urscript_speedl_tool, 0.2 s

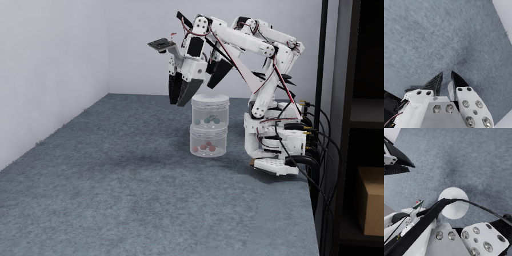R 39 234 1135, -49 82 -28, -21 21 96, 98. L -31 234 991, -27 96 1, -61 -18 77, 21. Camera 389, 0 28 96, 100 0 0

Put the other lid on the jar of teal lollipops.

speedl(in_tool([0.025, 0.126, -0.048, -0.38, 0.16, 0.01]), a=5) # right
rq_move(34) # right
speedl(in_tool([0.000, 0.000, 0.000, 0.00, 0.00, 0.00]), a=5) # left
rq_move(210) # left
